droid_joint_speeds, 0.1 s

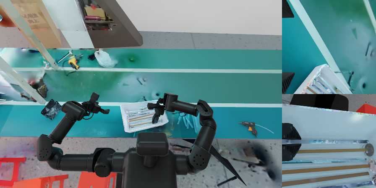R joints -86 -36 106 -94 -43 38 65, 373 -67 48, -41 26 -88, 91 23 -35, 9. L joints 41 88 50 -118 82 63 -11, 445 354 192, 43 -27 -86, -53 -85 0, 108. Camera -83 43 1318, 51 1 -86, 1 -100 0

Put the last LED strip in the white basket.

[0.03, 0.02, 0.00, 0.05, 0.02, -0.03, 0.00, 1.00, 0.00, 0.00, 0.00, 0.00, 0.00, 0.00, 0.00, 0.00]
